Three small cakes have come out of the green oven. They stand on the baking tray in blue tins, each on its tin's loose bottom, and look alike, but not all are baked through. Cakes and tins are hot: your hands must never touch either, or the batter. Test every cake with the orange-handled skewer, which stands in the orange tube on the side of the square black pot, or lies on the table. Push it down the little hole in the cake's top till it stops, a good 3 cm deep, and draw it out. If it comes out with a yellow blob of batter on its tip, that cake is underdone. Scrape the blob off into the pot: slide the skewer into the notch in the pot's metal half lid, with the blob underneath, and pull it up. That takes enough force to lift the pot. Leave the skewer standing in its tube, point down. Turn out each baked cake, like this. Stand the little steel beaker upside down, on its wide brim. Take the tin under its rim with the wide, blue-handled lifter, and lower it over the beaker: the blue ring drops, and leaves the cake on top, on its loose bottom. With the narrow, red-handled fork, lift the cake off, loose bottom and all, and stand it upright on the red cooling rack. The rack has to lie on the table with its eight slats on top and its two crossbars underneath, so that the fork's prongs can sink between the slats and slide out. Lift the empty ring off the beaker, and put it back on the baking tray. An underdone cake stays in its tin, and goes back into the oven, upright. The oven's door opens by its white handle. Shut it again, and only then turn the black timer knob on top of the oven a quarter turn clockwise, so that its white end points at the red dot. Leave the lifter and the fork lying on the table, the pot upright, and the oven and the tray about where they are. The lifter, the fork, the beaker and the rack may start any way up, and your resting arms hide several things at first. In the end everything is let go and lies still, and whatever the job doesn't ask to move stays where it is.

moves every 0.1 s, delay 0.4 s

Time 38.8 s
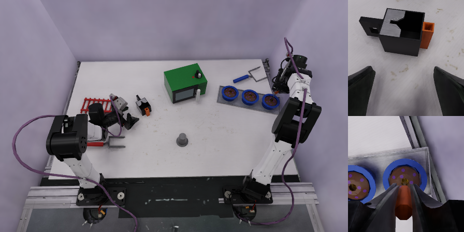C559 R629708413523581554591502459016 L450724394571525565568497427086

R489452495509497496490
R480455498508494497490
R469475503502489499490
R460492508497484501490
R456502511496484501490
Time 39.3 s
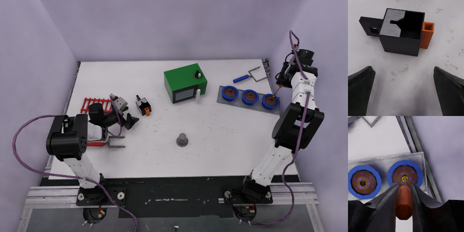C559 R628694413526574562591502459016 L450724394571525565568497427086

R458508513496485502490
R466516512496489502490
R473520510496492502490
R479518508497494501490
R482516506498495501490
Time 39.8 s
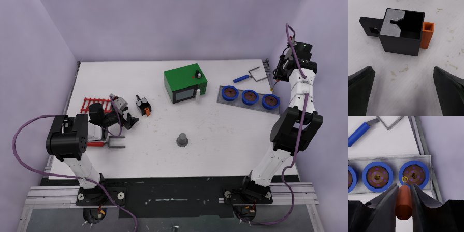C559 R620685414521572567595501469016 L450724394571525565568497427086

R485517505499496501490
R486519504499497501490
R487521504
R487518505
R487515506
